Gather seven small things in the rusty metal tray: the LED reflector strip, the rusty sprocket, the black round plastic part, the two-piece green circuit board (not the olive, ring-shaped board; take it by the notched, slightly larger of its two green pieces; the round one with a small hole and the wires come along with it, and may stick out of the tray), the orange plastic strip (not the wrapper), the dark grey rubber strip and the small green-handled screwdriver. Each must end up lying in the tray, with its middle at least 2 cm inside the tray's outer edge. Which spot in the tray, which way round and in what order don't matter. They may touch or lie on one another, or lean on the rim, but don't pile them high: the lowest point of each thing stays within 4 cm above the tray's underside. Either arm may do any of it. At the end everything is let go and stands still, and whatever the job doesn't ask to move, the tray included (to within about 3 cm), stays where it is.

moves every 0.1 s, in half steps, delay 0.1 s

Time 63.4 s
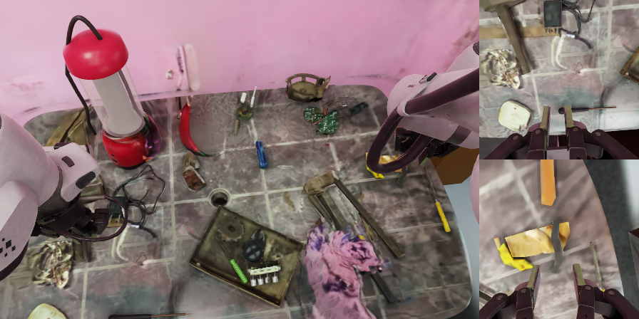C560 R604698367500600500598500480045e572563279 L428668307500600500600500507022e409549202

hold
R503512510
R508526523502500500500
R509542529504498498500
R513552531
R513548527506498497500
R512544523506500497500
R508536517506500497500
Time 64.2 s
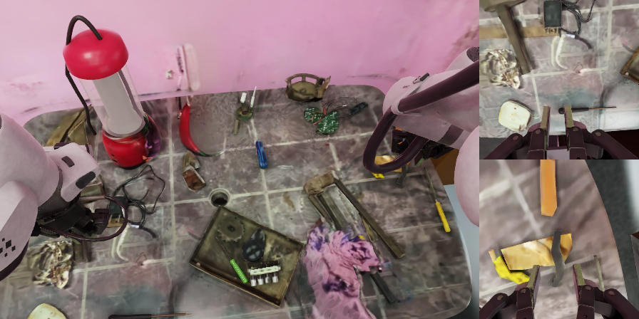C560 R604705370499600500598501481045e572566284 L428668307500600500600500507022e409549202

R507526513
R507522511
R507518511
R507514511
R507512509
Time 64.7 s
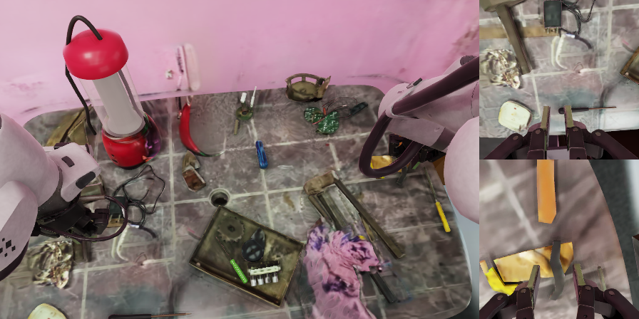C560 R605710371499600500598501481045e572569287 L428668307500600500600500507022e409549202

R504510502502500498500
R502508496500500498500
R502506496
R502504498
hold
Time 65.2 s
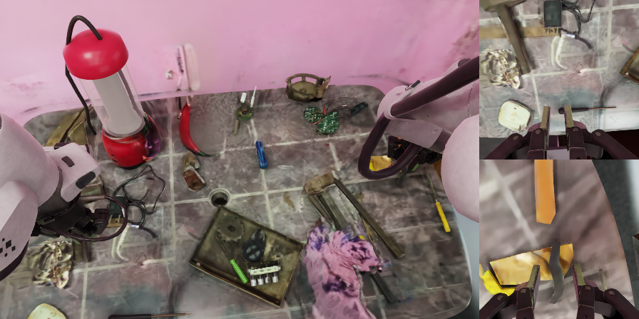C560 R605712370499600500598501481045e572570288 L428668307500600500600500507022e409549202

hold
hold
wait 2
R502498500500500498460
R502500500500500498460
R502500498500500498460
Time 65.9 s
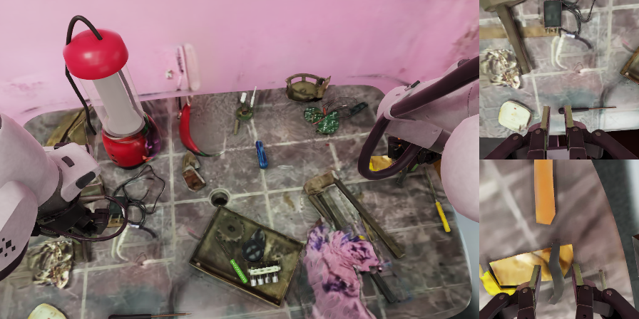C560 R605712370499600500598501481042e572570288 L428668307500600500600500507022e409549202

R502500498500500498468
R500502498500500500477
R500502496500500500481
R500478496500500500481
R500454496500500500481
R491426491500498500490
